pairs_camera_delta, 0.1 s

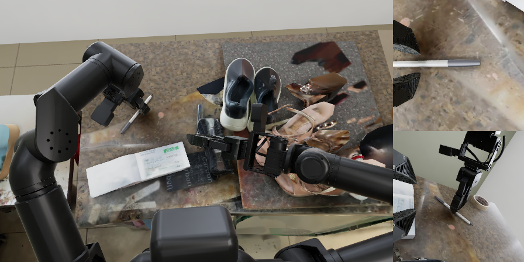R -12 17 915, -84 -19 52, 52 0 85, 41. L -199 -76 1092, 7 28 96, -84 -50 20, 30. Camera 990, 1 -40 -92

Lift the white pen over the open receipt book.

R: position x=+0 y=+0 z=+0 grip=-1 | L: position x=+1 y=+0 z=+2 rotation rx=+0.0 ry=-0.1 rz=-0.4 grip=-30
